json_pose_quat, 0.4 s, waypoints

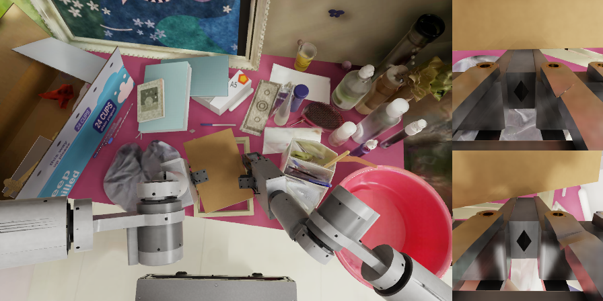R 550 -91 60, 57 23 -79, 78 14 61, 0. L 496 56 55, 20 2 -98, -93 -30 -20, 0. Camera 371 -45 775, 27 1 -96, 1 -100 -1
{"right": {"position": [0.550, -0.091, 0.060], "rotation": [0.160, 0.590, 0.739, 0.284], "gripper": 0.000}, "left": {"position": [0.496, 0.056, 0.055], "rotation": [0.068, -0.804, 0.586, -0.077], "gripper": 0.000}}

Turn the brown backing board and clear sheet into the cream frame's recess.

{"right": {"position": [0.544, -0.096, 0.060], "rotation": [0.178, 0.615, 0.712, 0.288]}, "left": {"position": [0.503, 0.053, 0.056], "rotation": [0.072, -0.779, 0.616, -0.090]}}
